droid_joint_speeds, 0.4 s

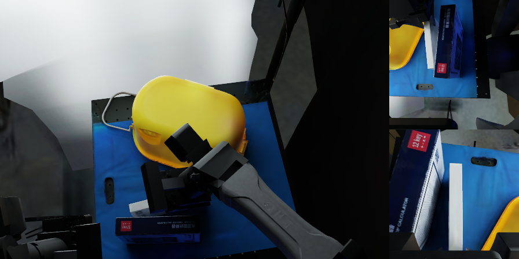R joints 34 128 119 -65 -21 -60, 383 40 97, 0 45 -90, 99 10 6, 34. L joints 13 86 88 -85 29 106, 286 268 200, 19 -45 -87, -97 3 -23, 67. Camera 170 59 929, 40 -6 -91, -14 -99 0

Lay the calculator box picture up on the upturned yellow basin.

[0.00, 0.01, 0.02, -0.01, 0.00, -0.01, 1.00, 0.00, 0.00, 0.00, 0.00, 0.00, 0.00, 0.08]
